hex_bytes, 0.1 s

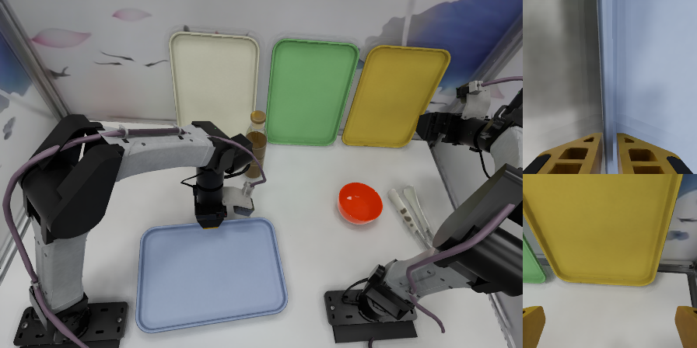R 465 476 508, -12 55 82, 99 6 10, 84. L -67 663 318, -3 98 -21, 17 -20 -96, 8. Camera 707, 7 82 57, 100 -9 0

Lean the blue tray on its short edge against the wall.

8008008008008008001A67FA8038057FB7F77FCFFF
